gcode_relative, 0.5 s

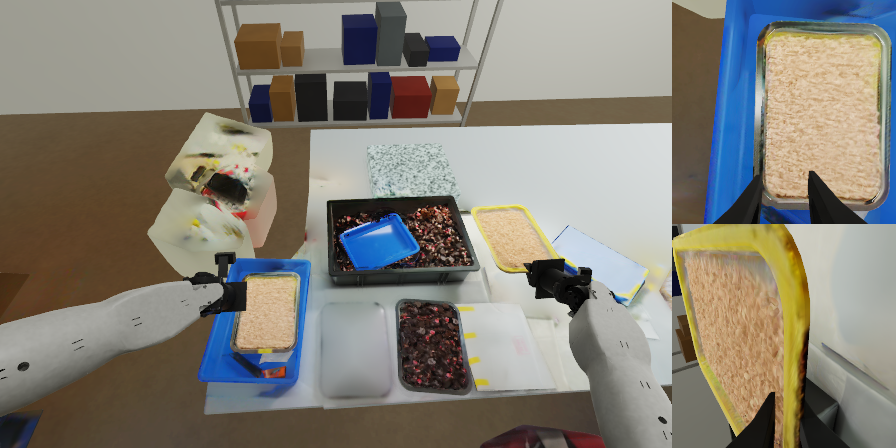R 672 -464 142, 80 5 -59, -59 -4 -81, 11. L 568 322 168, 43 1 -90, 5 -100 1, 28. Base. Camera 158 61 915, 66 1 -75, 0 -100 -1

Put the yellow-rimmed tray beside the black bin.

T1 G91 G1 X3.4 Y-14.1 Z0.4 A0.2 B-0.4 C-0.4 S0.0
T2 G91 G1 X-3.2 Y11.6 Z-0.6 A0.0 B-0.2 C-0.6 S29.6
